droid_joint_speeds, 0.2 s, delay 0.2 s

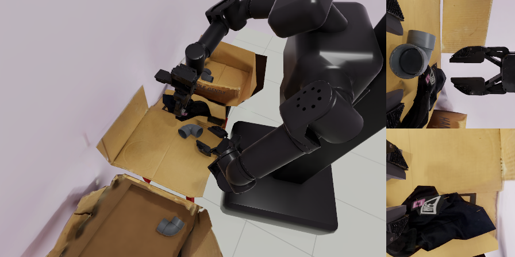R joints -64 -30 88 -96 -145 3 -81, 410 -54 176, 9 -6 -99, -28 -96 4, 41. L joints -41 18 -144 -63 32 -64 83, 300 26 120, 88 -46 -10, -46 -89 0, 79. Camera 231 543 1031, 11 -51 -86, -98 -21 0

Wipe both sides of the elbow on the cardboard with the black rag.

[-0.06, -0.01, 0.08, -0.02, -0.04, -0.03, 0.04, 0.51, 0.02, 0.03, 0.05, -0.01, -0.01, 0.02, -0.02, 0.04]
